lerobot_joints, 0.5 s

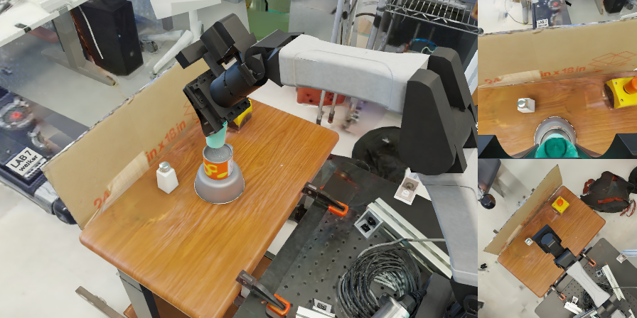R joints -3 125 114 -38 0 0, 549 -28 175, 65 -3 -76, -4 -100 0, 45. Camera 166 420 706, 40 -55 -73, -81 -59 1
{"j1.pos": -2.9, "j2.pos": 125.5, "j3.pos": 114.0, "j4.pos": -38.2, "j5.pos": -0.3, "j6.pos": -0.2, "grip.pos": 61}

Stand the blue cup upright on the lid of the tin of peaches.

{"j1.pos": -2.8, "j2.pos": 125.6, "j3.pos": 110.0, "j4.pos": -35.8, "j5.pos": -0.1, "j6.pos": -0.3, "grip.pos": 46}
